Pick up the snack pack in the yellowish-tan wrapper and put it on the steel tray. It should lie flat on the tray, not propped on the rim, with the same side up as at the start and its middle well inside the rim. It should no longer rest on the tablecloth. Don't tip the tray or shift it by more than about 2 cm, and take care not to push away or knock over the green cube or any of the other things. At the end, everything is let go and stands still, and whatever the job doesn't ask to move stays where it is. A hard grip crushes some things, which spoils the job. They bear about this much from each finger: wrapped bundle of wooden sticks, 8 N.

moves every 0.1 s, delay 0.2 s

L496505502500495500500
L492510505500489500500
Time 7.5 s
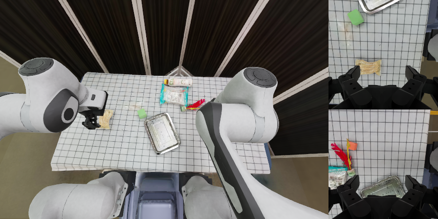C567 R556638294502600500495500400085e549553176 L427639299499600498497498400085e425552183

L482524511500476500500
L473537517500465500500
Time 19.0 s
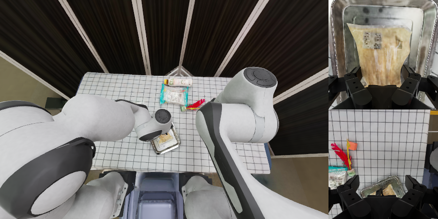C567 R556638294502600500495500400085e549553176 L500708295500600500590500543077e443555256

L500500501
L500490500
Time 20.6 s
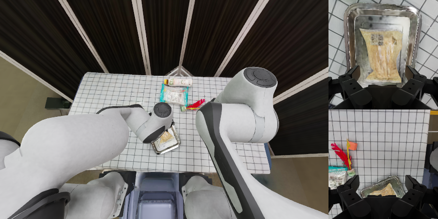C567 R556638294502600500495500400085e549553176 L500692296500600500590500543085e440548238

hold
hold
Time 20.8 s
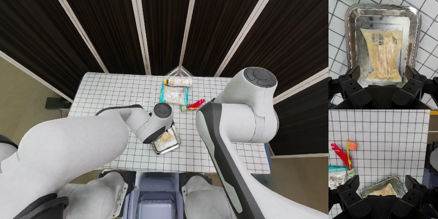C567 R556638294502600500495500400085e549553176 L500691295500600500590500543085e440548238

hold
hold
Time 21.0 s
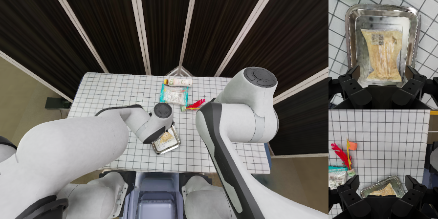C567 R556638294502600500495500400085e549553176 L500691295500600500591500542085e440548237

hold
hold
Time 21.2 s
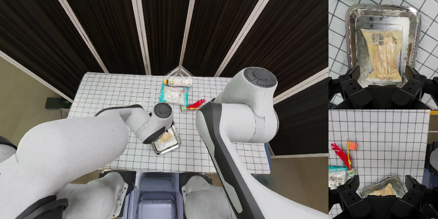C567 R556638294502600500495500400085e549553176 L500691295500600500591500542085e440548237

hold
hold
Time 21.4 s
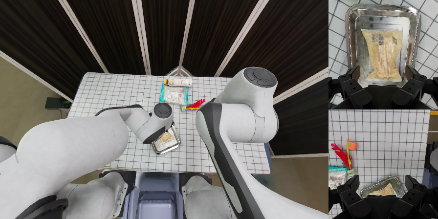C567 R556638294502600500495500400085e549553176 L500691295500600500591500542085e440548237

hold
hold
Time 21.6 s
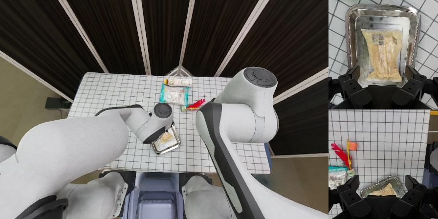C567 R556638294502600500495500400085e549553176 L500691295500600500591500542085e440548237

hold
hold
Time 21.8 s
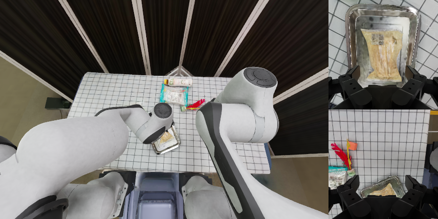C567 R556638294502600500495500400085e549553176 L500691295500600500591500542085e440548237

hold
hold
